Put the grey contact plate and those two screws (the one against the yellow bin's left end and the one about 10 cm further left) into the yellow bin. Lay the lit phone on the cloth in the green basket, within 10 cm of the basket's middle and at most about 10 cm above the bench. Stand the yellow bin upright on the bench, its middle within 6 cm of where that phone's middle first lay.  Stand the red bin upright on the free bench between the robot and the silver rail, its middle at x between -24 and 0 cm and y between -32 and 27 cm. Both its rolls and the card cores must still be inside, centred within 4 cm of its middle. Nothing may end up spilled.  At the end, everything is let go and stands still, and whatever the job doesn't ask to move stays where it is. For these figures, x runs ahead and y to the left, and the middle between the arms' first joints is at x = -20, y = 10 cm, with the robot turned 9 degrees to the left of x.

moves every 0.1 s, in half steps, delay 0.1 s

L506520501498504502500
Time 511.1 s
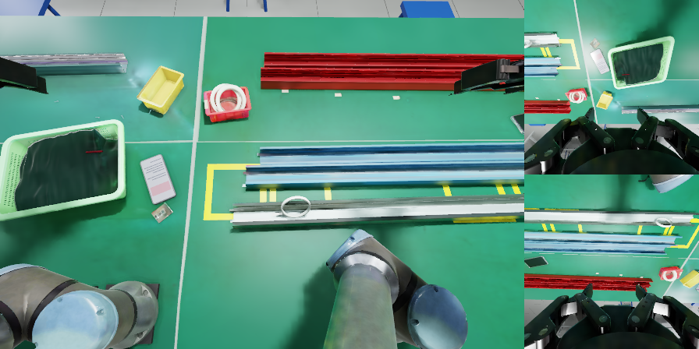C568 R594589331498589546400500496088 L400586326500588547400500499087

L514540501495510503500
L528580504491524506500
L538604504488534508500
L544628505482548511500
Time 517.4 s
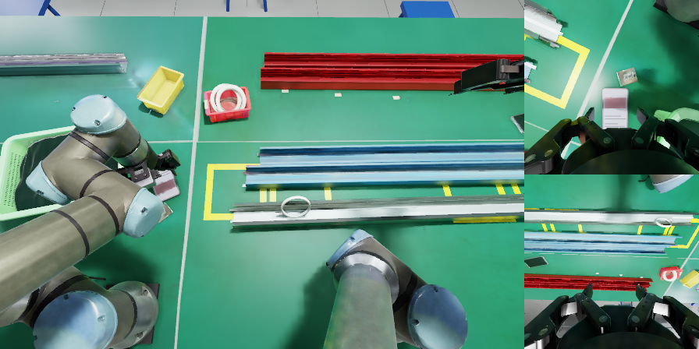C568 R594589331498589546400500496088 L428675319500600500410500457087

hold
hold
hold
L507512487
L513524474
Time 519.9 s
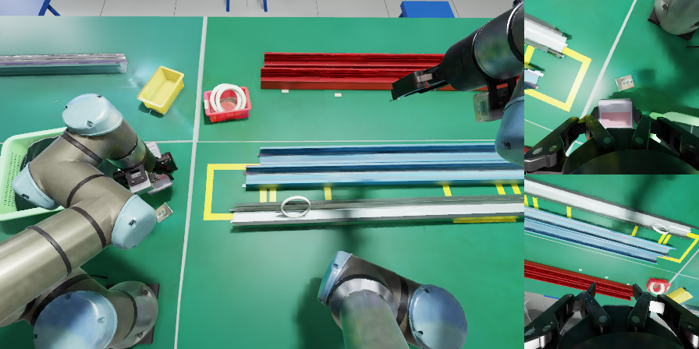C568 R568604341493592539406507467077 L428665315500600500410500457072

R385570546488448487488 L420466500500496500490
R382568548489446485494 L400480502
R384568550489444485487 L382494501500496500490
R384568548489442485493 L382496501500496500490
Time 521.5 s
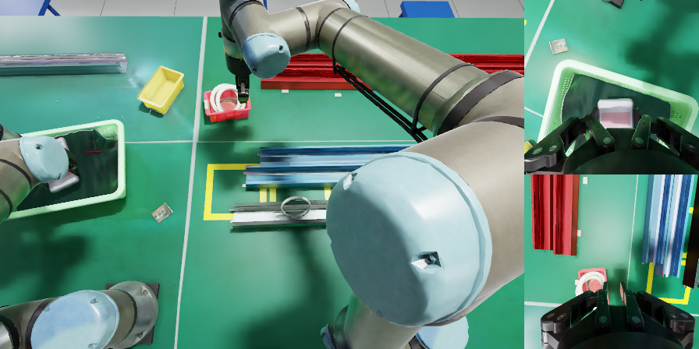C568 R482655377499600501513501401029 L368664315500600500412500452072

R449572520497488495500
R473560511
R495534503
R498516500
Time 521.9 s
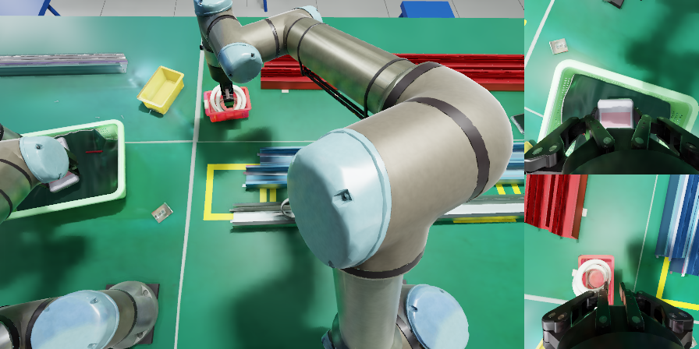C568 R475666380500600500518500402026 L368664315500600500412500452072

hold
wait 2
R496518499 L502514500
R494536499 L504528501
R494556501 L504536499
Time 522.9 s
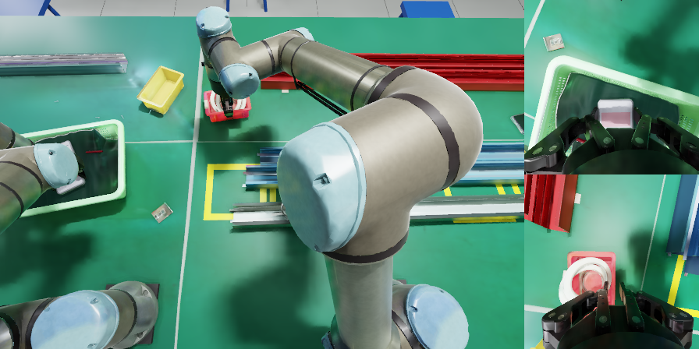C568 R474678379500600500518500402026 L369670315500600500412500452075

R500510500500500500474 L500500500500500500512
R500502500500500500476
R500500500500500500491
R500500500500500500493
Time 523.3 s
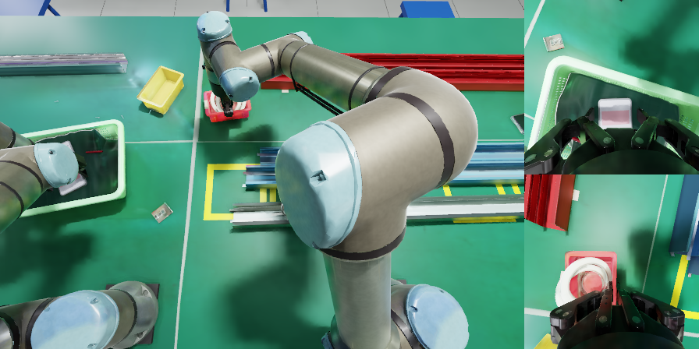C568 R474679379501600500518500402008 L369670315500600500412500452087

R500500500500500500493
R500482500500500500493 L500486500
R500466500 L500470502
R500428500 L503454515
R500404498 L505448527
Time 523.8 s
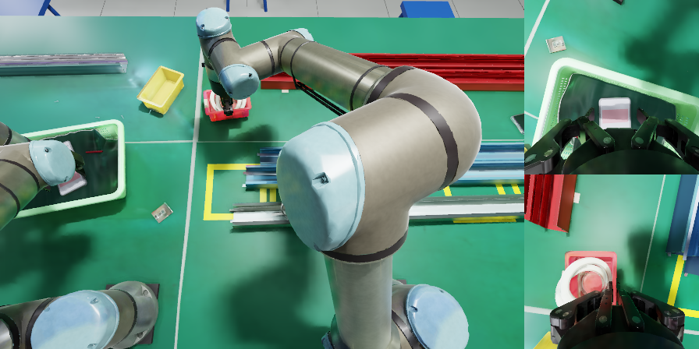C568 R474674379501600499518499402008 L369666316500600500412500452087

R500408478 L511462555
R503430456 L515476577500498500500
R507462416 L521494598500496500500
R510480388 L521496606500494500500
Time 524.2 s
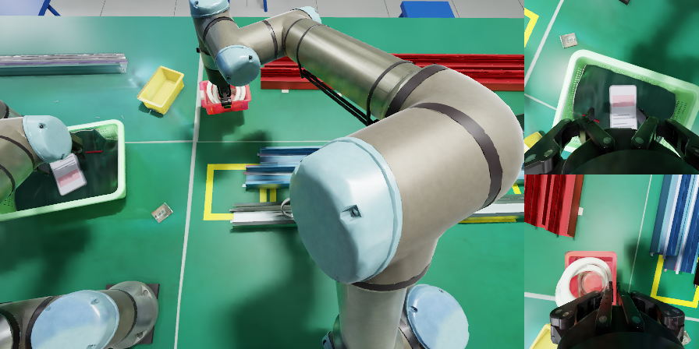C568 R475661372501600499518499402008 L371660328500600500413500451087

R510492367 L522500613500494500500
R511494365 L522500615500494500500
R511494364 L522502613500494500500
R511496364 L522502613
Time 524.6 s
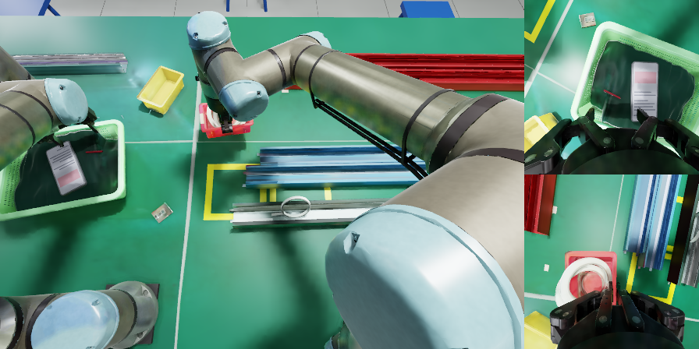C568 R477660347501600499518499402008 L375660349500600500415500447087

R511494364 L524502613500494500500
R511496364 L524502613
R511496364 L521504606500494500500
R511496364 L519506600
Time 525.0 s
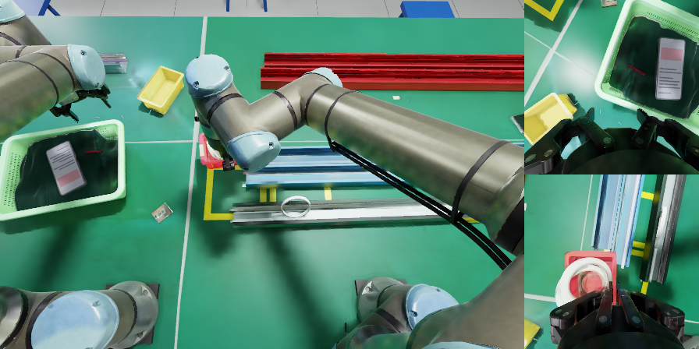C568 R479660321501600499518499402008 L380660370500600500417500445087

R512496362 L516524575
R512496362 L512540553
R511498364 L507562526
R511498364 L503572515
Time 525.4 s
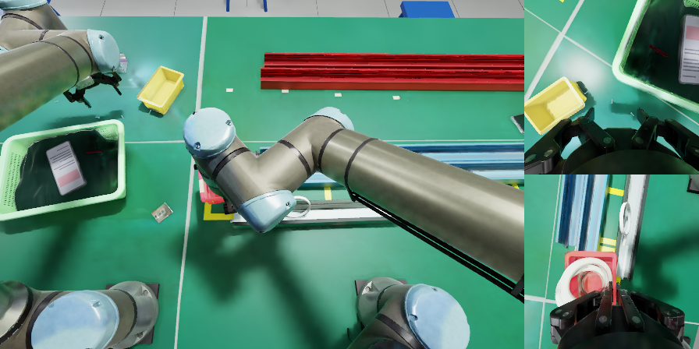C568 R481660295501600499518499402008 L382667381500600500417500444087

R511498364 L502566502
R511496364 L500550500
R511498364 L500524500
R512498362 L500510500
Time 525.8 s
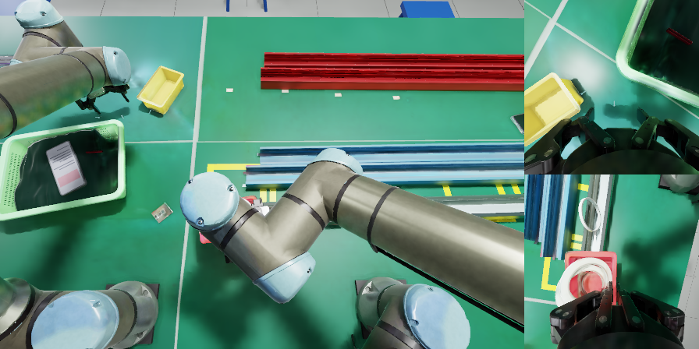C568 R483660270501600500518500402008 L382676382500600500417500444087

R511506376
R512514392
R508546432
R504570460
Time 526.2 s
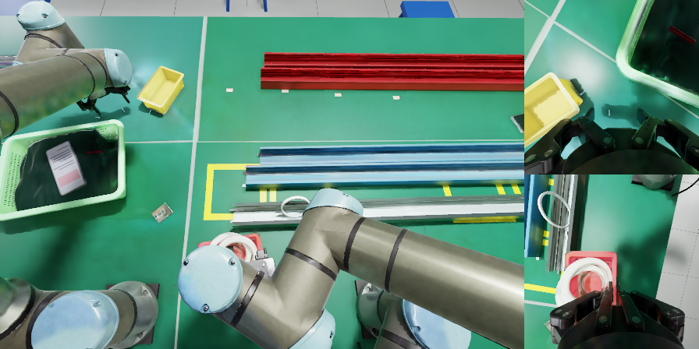C568 R485663249500600500518500402008 L382676382500600500417500444087

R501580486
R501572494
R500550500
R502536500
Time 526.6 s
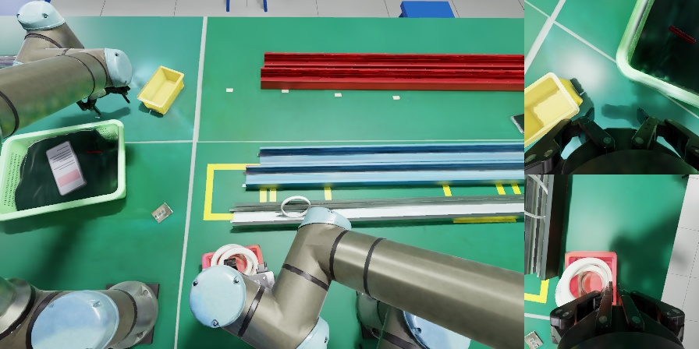C568 R485677248500600500518500402008 L382676382500600500417500444087

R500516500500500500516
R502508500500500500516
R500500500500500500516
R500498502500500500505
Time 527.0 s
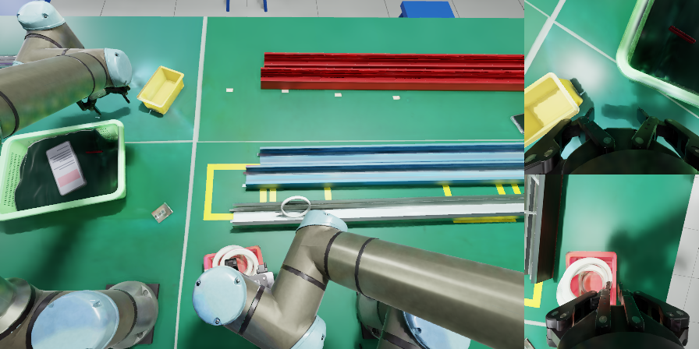C568 R485679248501600500518500402024 L382676382500600500417500444087

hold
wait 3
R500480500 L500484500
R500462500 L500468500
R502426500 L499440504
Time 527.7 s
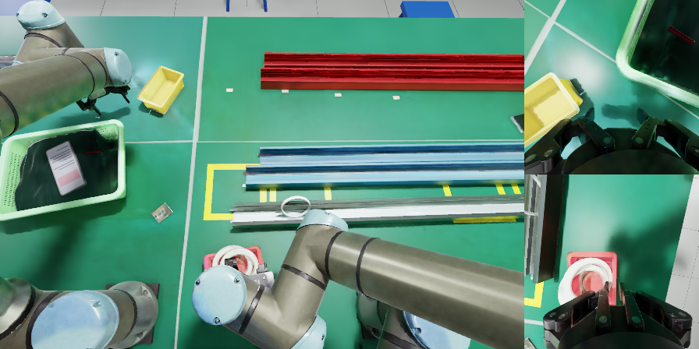C568 R485675248501600500518500402023 L382674382500600500417500444087

R504404501 L501426506
R525402509502500502505 L502438523500496500500
R544420515502500502505 L501462535
R576442526500500500524 L501500564500484500500
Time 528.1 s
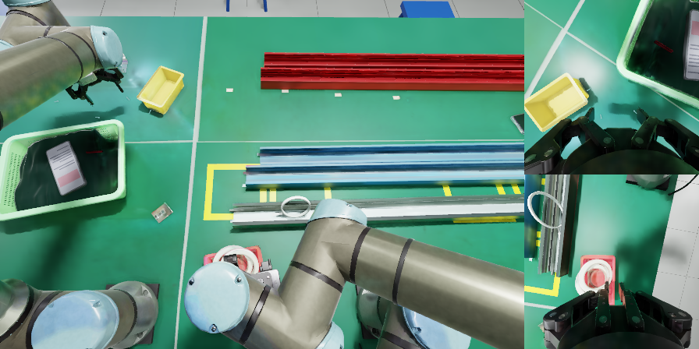C568 R491657250500600500518500402028 L382663387500600500419500442087

R596456532500500500519 L503524578500474500500
R604466533500500500537 L505550578500472500500
R596468532500500500525 L503560564500480500500
R592470529498500500536 L501558537500492500500
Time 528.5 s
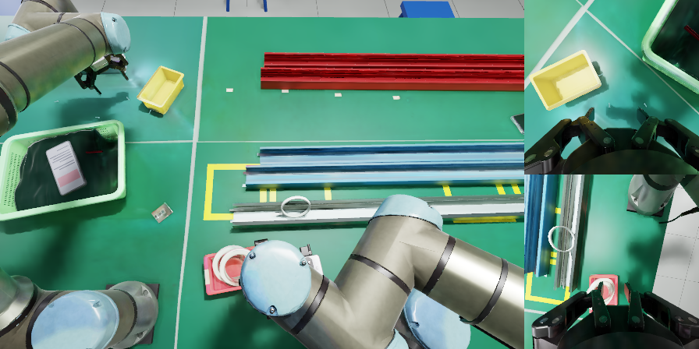C568 R507651255500600500518500402058 L383671399500600500427500431087

R594470531500500500525 L500546518
R575478523500500500520 L499524504
R556484517500500500508 L500512500
R527494507498500500505
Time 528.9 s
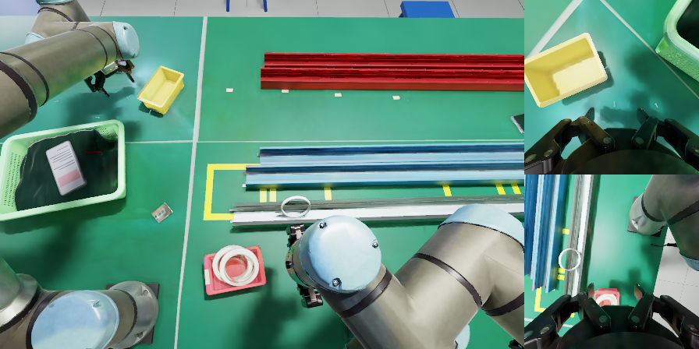C568 R521646260500600500518500402088 L383676401500600500428500431087

R512498502
hold
hold
hold
L500516500500502500487
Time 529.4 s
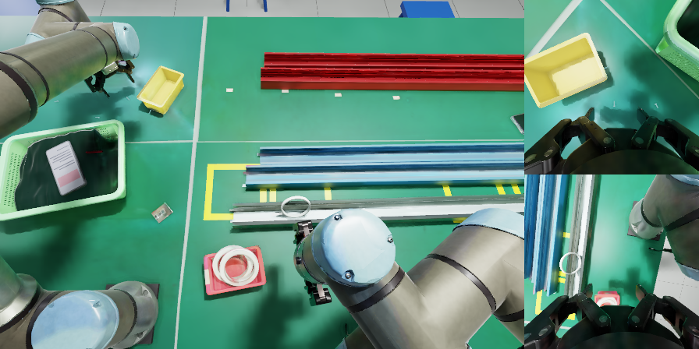C568 R522646260500600500518500402088 L383676401500600500428500431087

L500532500500506500487
L500548500500506500470
L500550500500504500481
L500544500500502500482
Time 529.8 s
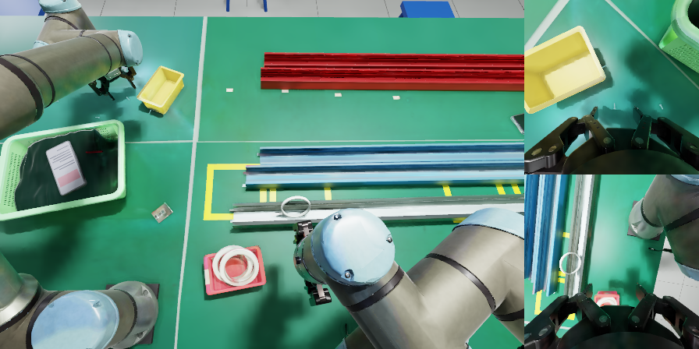C568 R522646260500600500518500402088 L383683401500600500426500433059

L500534500
L500518500500500500460
L500506500500500500460
L500500500500500500460
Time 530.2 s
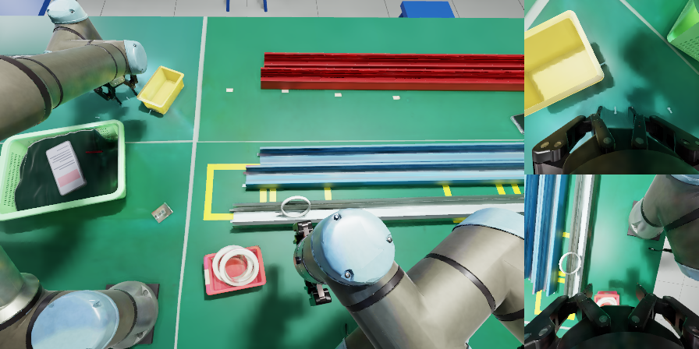C568 R522646260500600500518500402088 L383688401500600500426500433040

L500500500500500500460
L500496498500500500475
L500496498500500500485
L500496500500500498494
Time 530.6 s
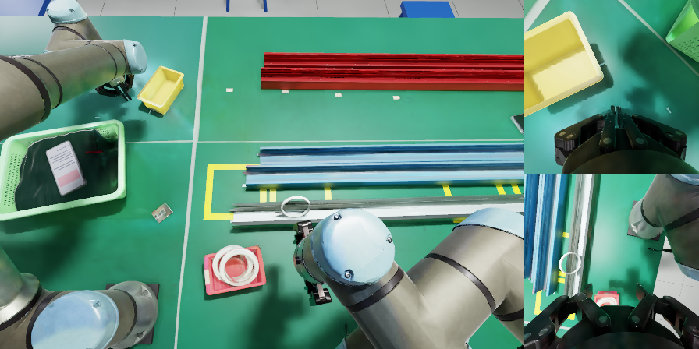C568 R522646260500600500518500402088 L383687401500600500426499433003

L500496500
hold
hold
hold
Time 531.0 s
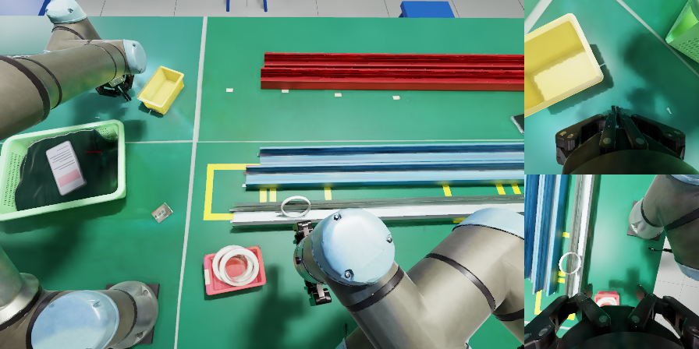C568 R522646260500600500518500402088 L383687401500600500426500433003

hold
L504480501
L506462499
L523436497500524500497
L538424495500550500497
L552426494500578500497
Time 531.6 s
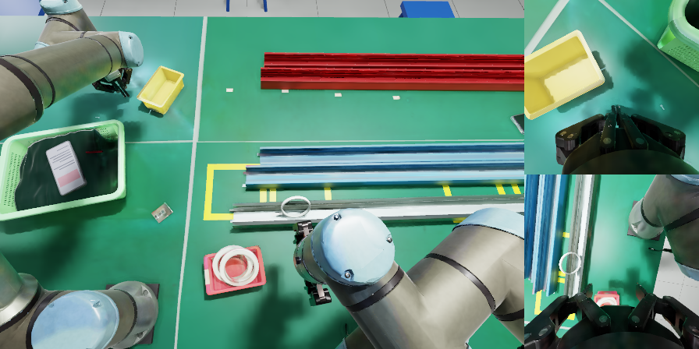C568 R522646260500600500518500402088 L386677400500600500417500444003

L556440493500588500497
L566460489500594500497
L572472488500592500497
L580488486500588500497
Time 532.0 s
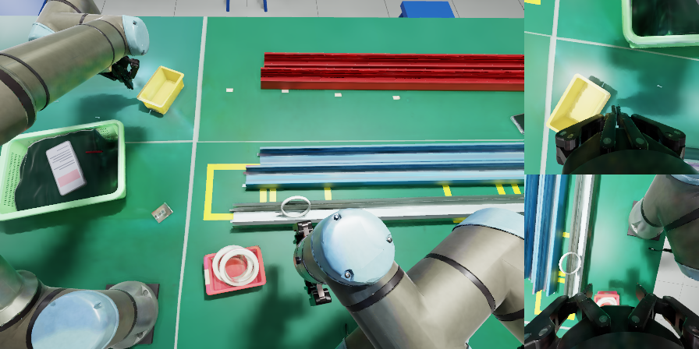C568 R522646260500600500518500402088 L397668398500600500400500498003

L585496484500586500497
L572504486500556500497
L557506489500530500497
L529506496500506500497
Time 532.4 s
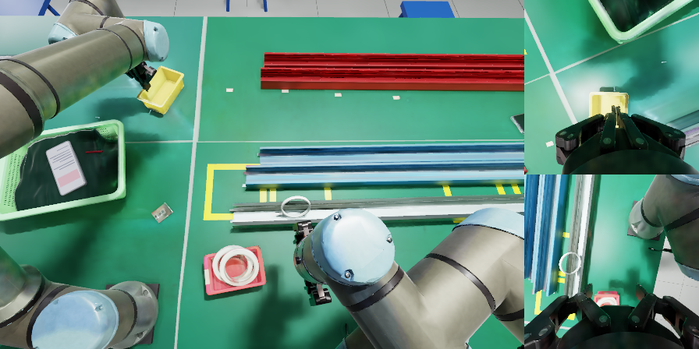C568 R522646260500600500518500402088 L411668396500600500407500537003

L513502498
hold
hold
L500520498
L502540498
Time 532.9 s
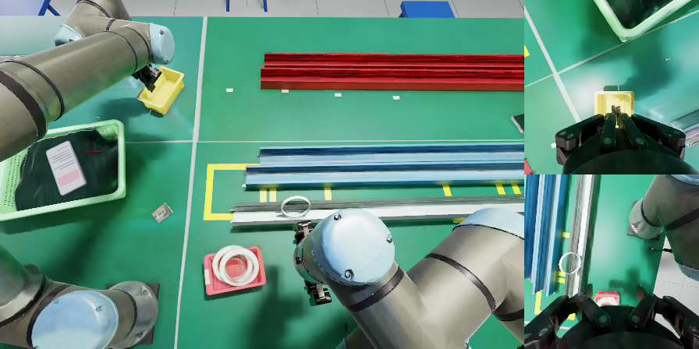C568 R522646260500600500518500402088 L412670396500600500408500538003

L502566498
L502576498
L500566498
L501548496
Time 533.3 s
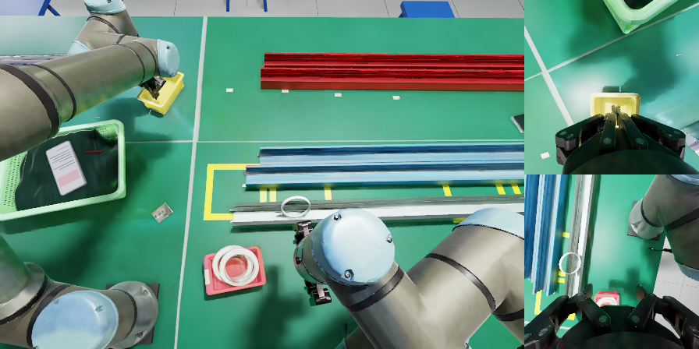C568 R522646260500600500518500402088 L412680396500600500407500538003

L500522498500500500514
L500512498500500500511
L502504498500500500511
L502504498
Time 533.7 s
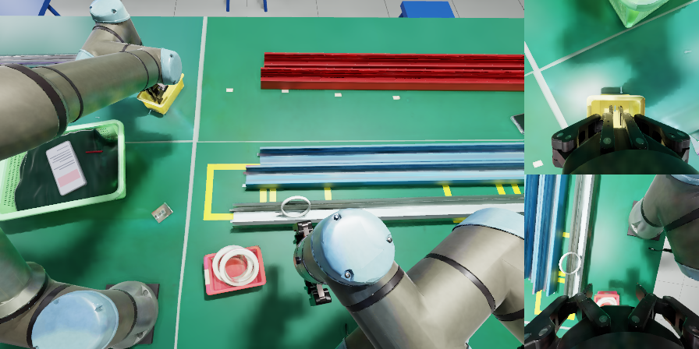C568 R522646260500600500518500402088 L412683396500600500407500538015

L500504498
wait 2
L500478498
L500452498
L504420503
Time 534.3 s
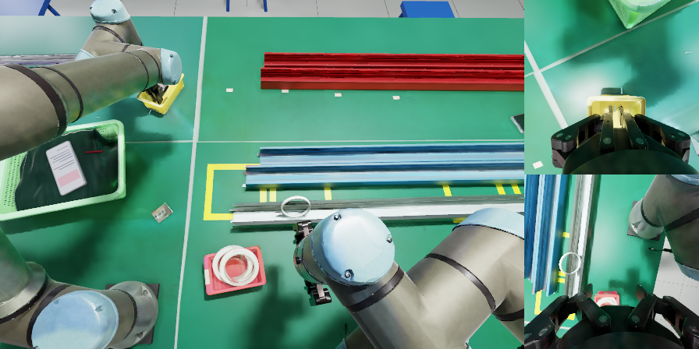C568 R522646260500600500518500402088 L412680395500600500407500538014

L507408506
L536436513500500500511
L563470521500500500511
L573498523500500500515
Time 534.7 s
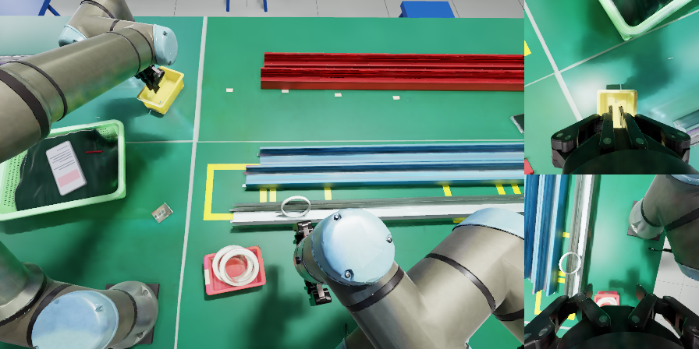C568 R522646260500600500518500402088 L418668397500600500407500538025

L563502521500500500505
L536504511
L515502505
hold
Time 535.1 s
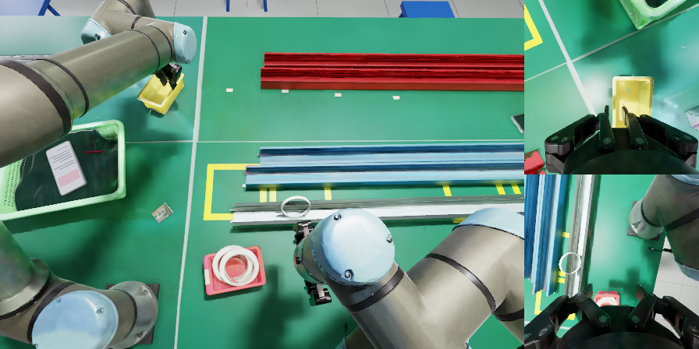C568 R522646260500600500518500402088 L426669400500600500407500538029

hold
L500522500
L500546500
L500556500
L500548500
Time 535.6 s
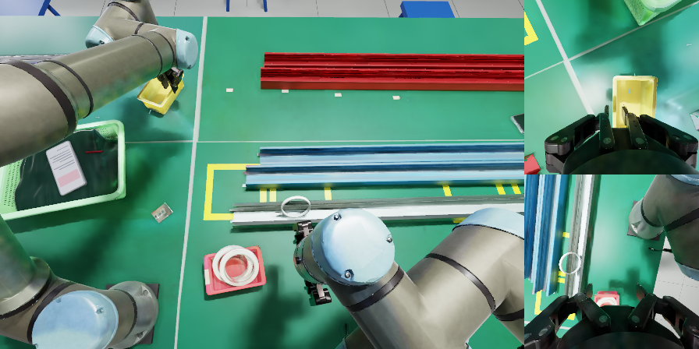C568 R522646260500600500518500402088 L426675400500600500407500538029

L500526500500500500470
L500512498500500500470
L500500500500500500471
L500500500500500500486
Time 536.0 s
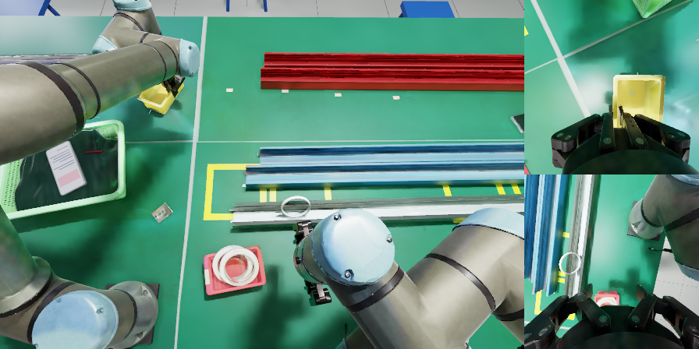C568 R522646260500600500518500402088 L426679400500600500407500538010

L500500500500500500490
L500500500500500500490
L500482498500500500490
L500466498
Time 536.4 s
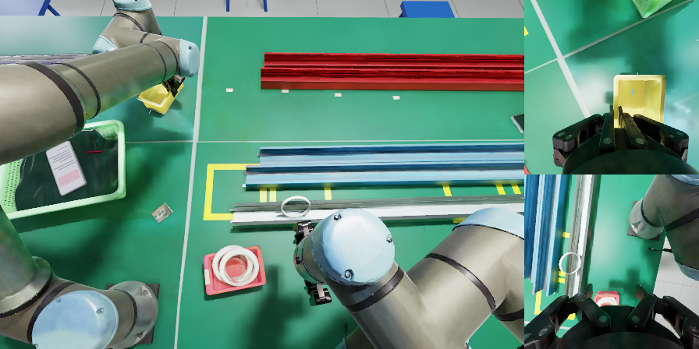C568 R522646260500600500518500402088 L426678400500600500407500538010

L504446480
L507440467500498500490
L513456423500488500490
L517476395500478500490
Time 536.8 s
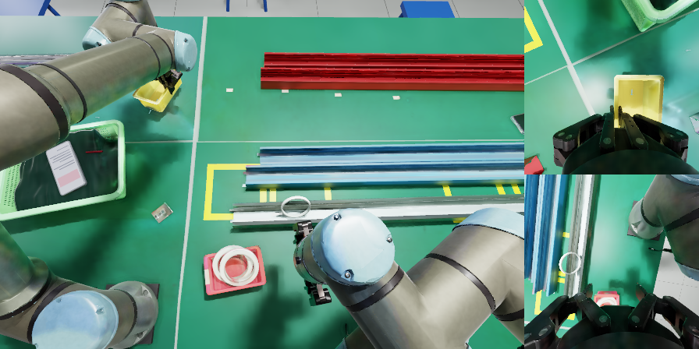C568 R522646260500600500518500402088 L427669393500600499407500536010

L522492370502470500490
L523494368502464500490
L523496364500460500490
L521494364500460498490
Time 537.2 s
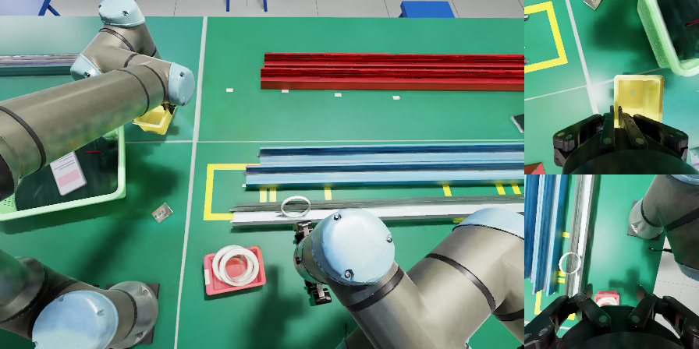C568 R522646260500600500518500402088 L431668369500600500401500514010

L521496364500462498490
L521496364502464500490
L520506382500472500490
L516514399502482500490
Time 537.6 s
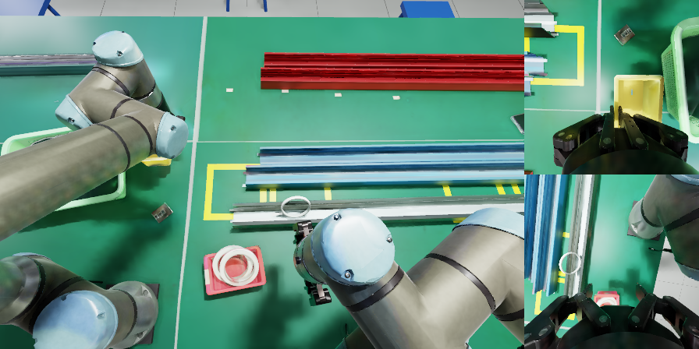C568 R522646260500600500518500402088 L435669342500600500400500490010

L510534439500492500490
L507546465
L502546490
L501534494
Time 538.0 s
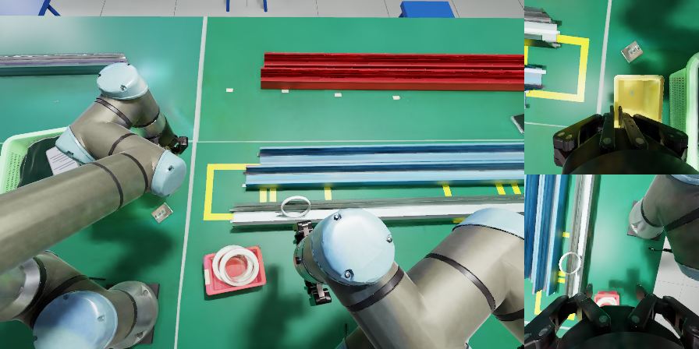C568 R522646260500600500518500402088 L436676335500600500401500488010

L502516500500500500518
L500506498500500500518
L500500500500500500518
L500500500500500500510
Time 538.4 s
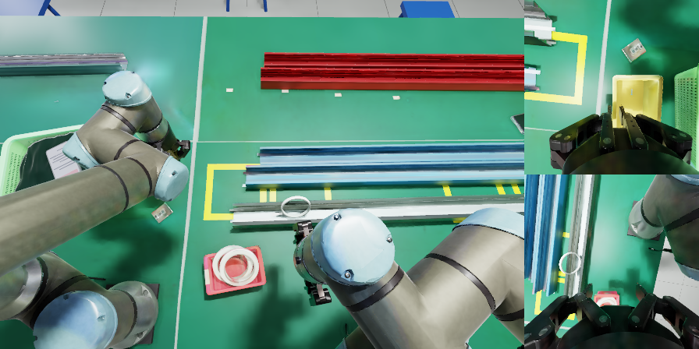C568 R522646260500600500518500402088 L436678335500600500401500488028

hold
hold
L500478502
L500456502
L490434520
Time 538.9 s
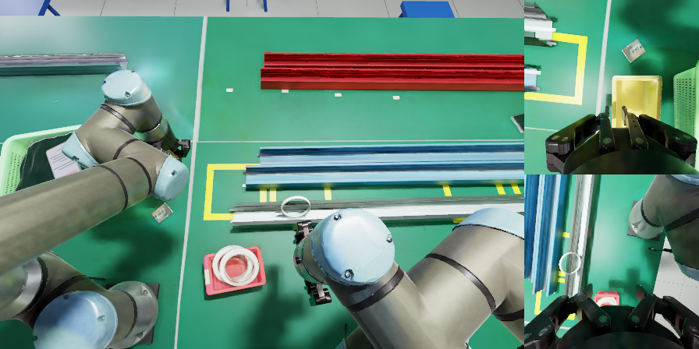C568 R522646260500600500518500402088 L436674335500600500401500488028

L478428536500504500500
L457440573500512500512
L439456598500520498512
L427470618500528500526
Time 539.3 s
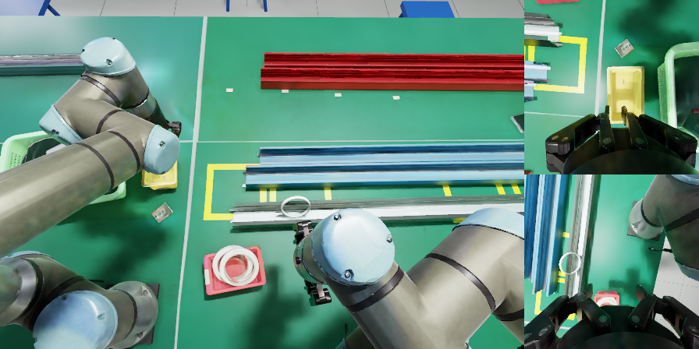C568 R522646260500600500518500402088 L429663347500600500400500494039

L427470620500532500515
L427476620500534500530
L425480621500534500518
L430506612500532500527
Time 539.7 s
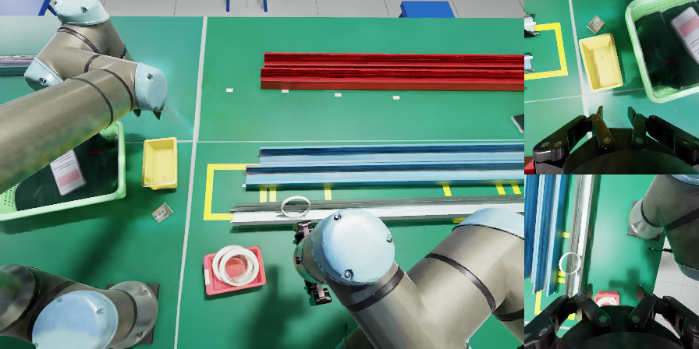C568 R522646260500600500518500402088 L416658369500600500401500516066

L436526605500528500515
L450566578500522500517
L463590560500518500507
L480588531500510500506
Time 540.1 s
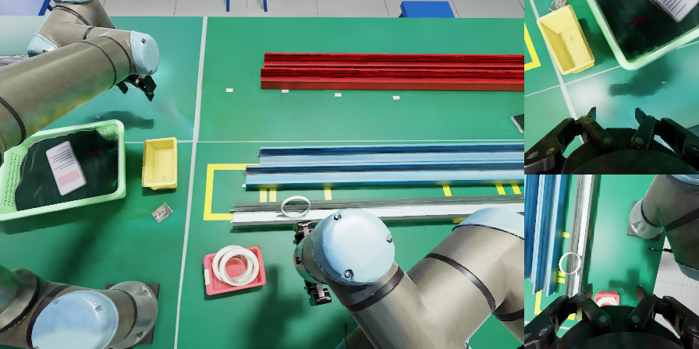C568 R522646260500600500518500402088 L406668385500600500405500531087

L489568516
L495532503
L498516500
hold
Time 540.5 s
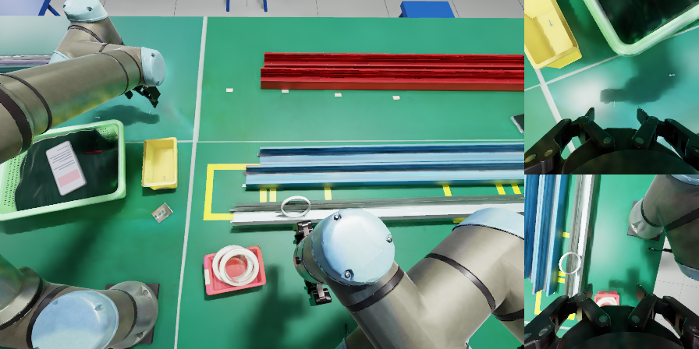C568 R522646260500600500518500402088 L405676388500600500405500533087

hold
hold
L500518500498498500487
L502532500498498500487
L502546500500496500470
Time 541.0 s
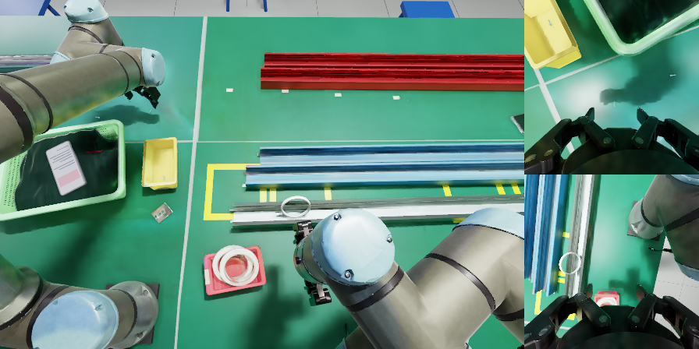C568 R522646260500600500518500402088 L405680388500600500405500532074

L500550500500498500481
L500544500500498500482
L500534500
L500516498500500500460
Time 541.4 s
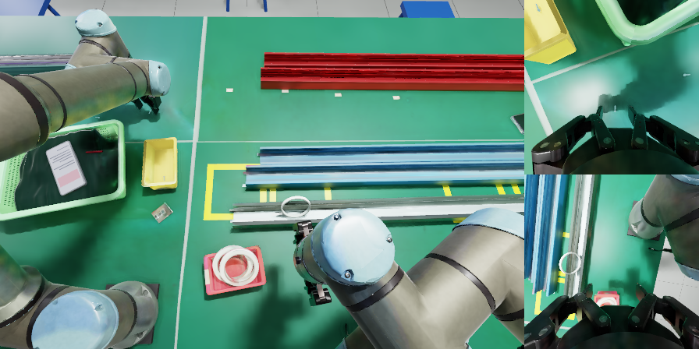C568 R522646260500600500518500402088 L405686388500600500405500531056

L500508500500500500460
L500500500500500500460
L500500500500500500460
L500498500500500500475
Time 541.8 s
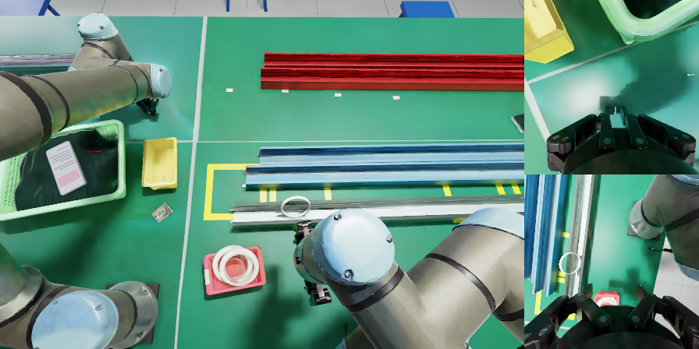C568 R522646260500600500518500402088 L405688387500600499405500531015

L502498500500500500485
L502498500500500500494
hold
hold
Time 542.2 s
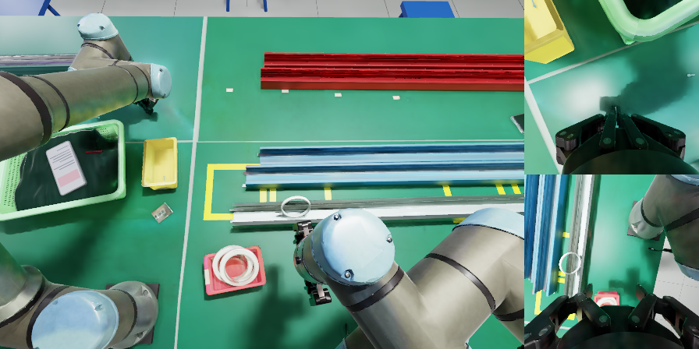C568 R522646260500600500518500402088 L405688387500600499405501531003

L503480496
L504462493
L515442464502492500497
L529436438500484500497
L542438404500472500497
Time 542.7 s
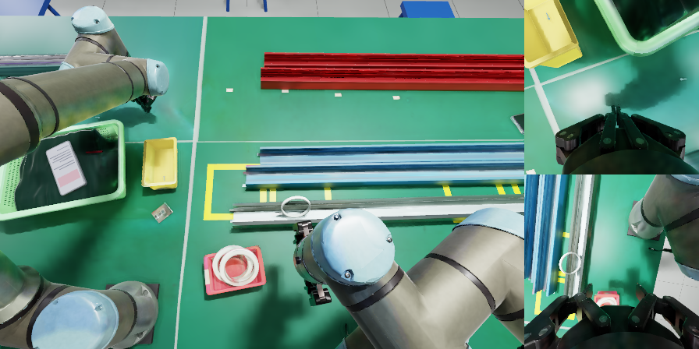C568 R522646260500600500518500402088 L407679382500600500404500526003

L548448391500464500497
L553458380500458500497
L553460380500458500497
L550474384500464500497
